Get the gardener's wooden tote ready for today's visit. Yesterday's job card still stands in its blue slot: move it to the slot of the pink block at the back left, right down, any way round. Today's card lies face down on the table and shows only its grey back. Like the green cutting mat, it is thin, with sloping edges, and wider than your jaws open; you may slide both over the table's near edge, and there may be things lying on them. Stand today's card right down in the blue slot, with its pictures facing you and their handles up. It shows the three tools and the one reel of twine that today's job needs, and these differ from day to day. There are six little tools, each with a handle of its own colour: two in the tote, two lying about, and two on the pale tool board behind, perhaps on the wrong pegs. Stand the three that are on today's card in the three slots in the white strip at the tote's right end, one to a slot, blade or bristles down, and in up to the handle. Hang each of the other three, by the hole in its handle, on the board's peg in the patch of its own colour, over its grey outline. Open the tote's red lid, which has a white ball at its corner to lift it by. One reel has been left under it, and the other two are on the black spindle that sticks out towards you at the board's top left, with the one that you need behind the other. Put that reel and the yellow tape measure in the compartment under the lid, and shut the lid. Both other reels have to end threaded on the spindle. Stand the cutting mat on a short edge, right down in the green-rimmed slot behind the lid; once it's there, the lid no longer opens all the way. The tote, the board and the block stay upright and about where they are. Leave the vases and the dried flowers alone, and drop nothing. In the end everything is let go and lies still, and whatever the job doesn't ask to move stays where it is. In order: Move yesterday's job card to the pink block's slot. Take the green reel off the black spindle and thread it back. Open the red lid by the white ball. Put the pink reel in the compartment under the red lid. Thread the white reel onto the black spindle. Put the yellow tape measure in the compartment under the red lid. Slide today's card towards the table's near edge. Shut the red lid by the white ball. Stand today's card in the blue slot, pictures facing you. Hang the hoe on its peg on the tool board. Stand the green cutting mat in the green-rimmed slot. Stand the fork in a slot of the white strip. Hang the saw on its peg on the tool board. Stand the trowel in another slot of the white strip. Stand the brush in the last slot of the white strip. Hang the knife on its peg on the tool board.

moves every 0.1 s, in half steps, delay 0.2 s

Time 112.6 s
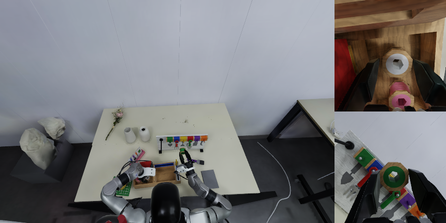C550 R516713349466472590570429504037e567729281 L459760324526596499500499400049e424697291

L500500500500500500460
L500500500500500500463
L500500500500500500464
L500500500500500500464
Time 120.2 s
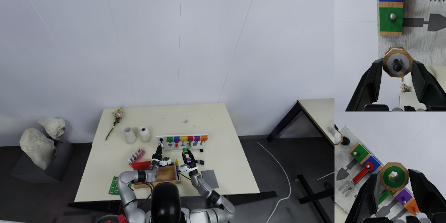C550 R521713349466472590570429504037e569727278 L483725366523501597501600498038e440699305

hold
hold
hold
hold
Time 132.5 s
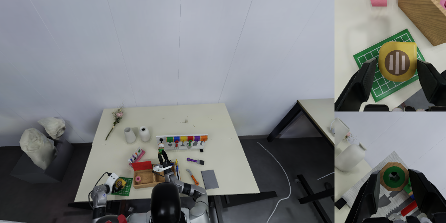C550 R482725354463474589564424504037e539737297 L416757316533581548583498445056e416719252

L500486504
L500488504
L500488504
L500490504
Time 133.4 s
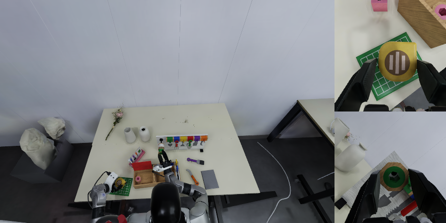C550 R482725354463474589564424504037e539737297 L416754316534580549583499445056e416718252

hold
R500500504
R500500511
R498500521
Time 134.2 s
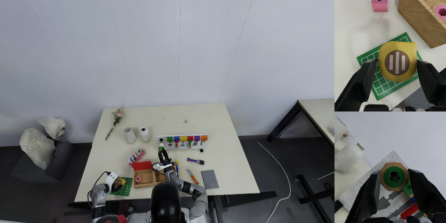C550 R482725358464473589564423503037e538736298 L416753317534580549583499444056e416717253

R498502521 L560468512488526498490
R497502518 L565470508491526496490
R496502516 L565472508491526496490
R498502510 L569480503493528495490
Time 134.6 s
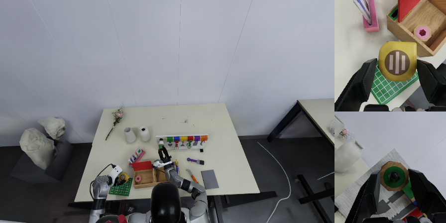C550 R482725362464473589564423503037e537735299 L424744322540582541573498431056e414711261

R498502506 L574488497493528495490
L573492494495528496490
R499500502498500499521 L572492496496528499490
R499500502498500499521 L576494497499530497490
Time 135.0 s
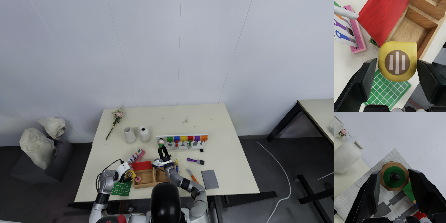C550 R482725363464473589564424503037e537735300 L437739324549581532559496419056e414707266

R499500502498500499518 L564500495499526497490
L566504496498530499490
L572502502500534500490
L552504503502526501490
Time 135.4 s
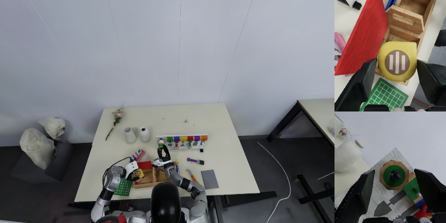C550 R482726364464474589564423504057e537735300 L450736324555580524543497410056e415707272

R501496470 L527528502499516504490
R502494441 L515540506499512504490
R513488428494498504500 L514546508501510503490
R528482434492500505500 L505548508e503514499
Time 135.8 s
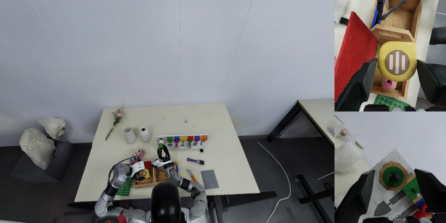C550 R482725361464475590565424505057e537735299 L459737324558580516529497404056e417709277

R552474454484498513507 L500538506e500508494
R569474471477498521507 L500528504
R560478484478498519500 L504516501
R561488487477500521500 L504508501
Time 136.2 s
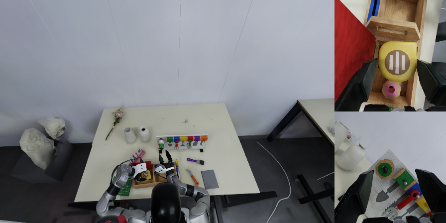C550 R488722351464479591569428511061e543738295 L459744325557581515526499404056e417712278

R572500487475500520500 L504504501
R571506489476502518500 L504502501
R567510487476502517500 L504502501
R571518489476504518500 L504502501
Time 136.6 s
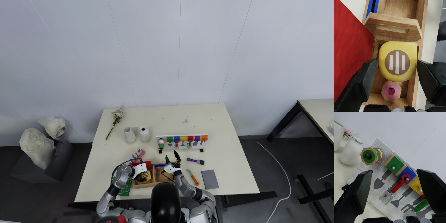C550 R499720349466488593577439520063e550739289 L459746325558581514526499404056e417712278

R573522490476506517500
R570524486476508517500
R570530486476508517500
R572538485475510514500
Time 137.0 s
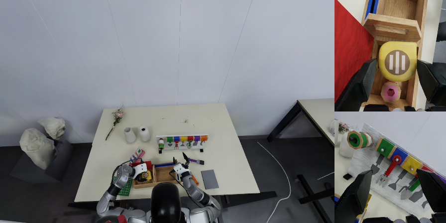C550 R511722347470498595584451525063e556740281 L460746325558580514526498403056e417713278

R572540485475510514500
R570542484475510514500
R569546484473510513500
R569548484472510511500
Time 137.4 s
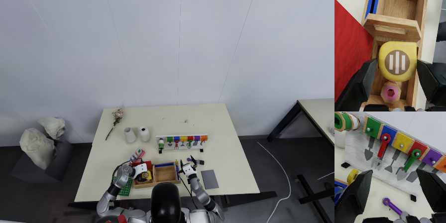C550 R524728344476510596589464526063e559740271 L460746325558580514526498403056e417713278

R569554482470512510500
R568556479471512508500
R567558477469512509500e522478459
R568560475467512509500e524474464
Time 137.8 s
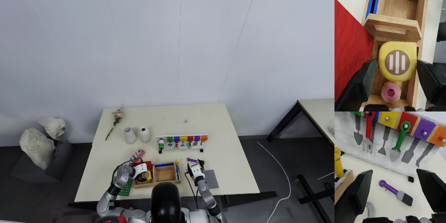C550 R535735341481523596593474525063e561739263 L460746325558580514526498403056e417713278

R558552477469510509500
R558552473469512509500
R562560468462512509500
R552552471467510507500
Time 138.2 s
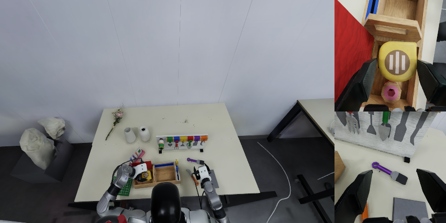C550 R545743338485537592596483522063e564736258 L460746325558580514526498403056e417713278

R548546471467510507500
R542544469470508506500
R543544467468508505500
R532534474475506503500
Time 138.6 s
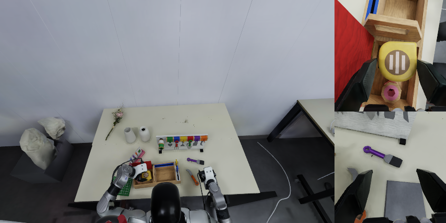C550 R553749334489551585598491519063e566734257 L460746325558580514526498403056e417713278

R526528476479506505500
R524524477480506503500
R524522477481506504500
R521522478482504502500
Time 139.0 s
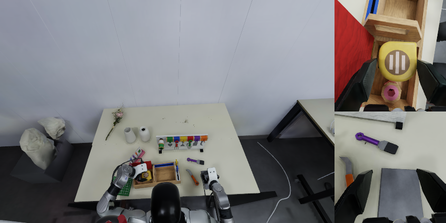C550 R558753331490561579599496516063e567732257 L460746325558580514526498403056e417713278

R521518480484504502500
R519520479484504502500
R519520479484504502500
R516518481487504501500
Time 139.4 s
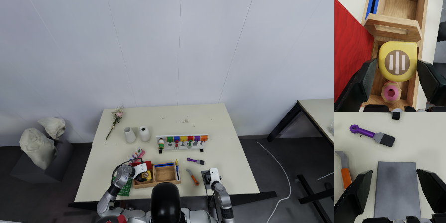C550 R561755329490566574599499514063e568731257 L460746325558580514526498403056e417713278

R513514484489502500500
R510512487491502501500
R509510488494502500500
R508510490494502500500
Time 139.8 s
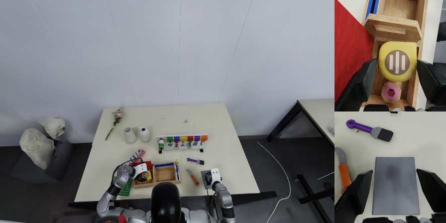C550 R562756328490569572599501513063e569730257 L460746325558580514526498403056e417713278

R507508492
R507508492
R505508491
R502506494
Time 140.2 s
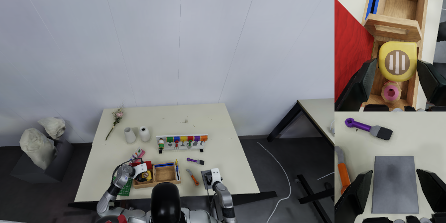C550 R562756328490570571599501513063e569730257 L460746325558580514526498403056e417713278

hold
hold
hold
R497510529494500498500 L497506501
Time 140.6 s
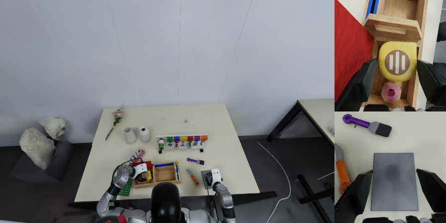C550 R563757327490571570599501513063e569730258 L460746325558580514526498403056e417713278

R494520555488500498500 L497512503
R493528557484500498500 L495514502
R498542551478500496500 L496524500
R498550555474500494500 L498532499
R503538542481502495500 L499528497
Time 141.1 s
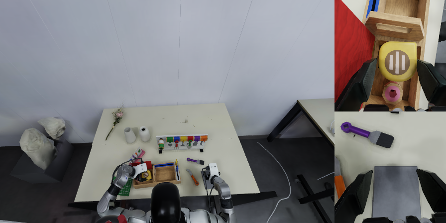C550 R561759336489574566599502514063e569730268 L459747326558580515526499403056e418714278

R506544513477502493500 L499528497
R508544497475502492500 L498530499
R505536498481500495500 L498530499
R506526496489500496500e502488511 L498524499
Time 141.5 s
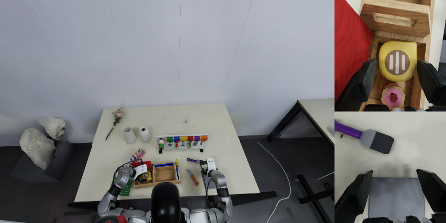C550 R560765342491582557599502513063e568728278 L459752326558580514526499403056e418716277

R505516487494500498500 L499514497
R502514473494500500500 L499508497
R499514463494500500500 L499506497500500500514
R500512457492498499500 L499504497500500500508
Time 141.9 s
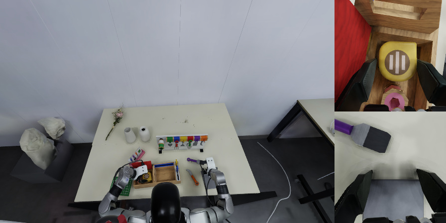C550 R562767343493584554599500513063e568727280 L459755326558580515526499403056e418717277

R500512455491498501500 L500504496500500500506
R503512454492500499500 L499504497
R504514452492500499500 L499476497
R504514452492500499500 L501450498
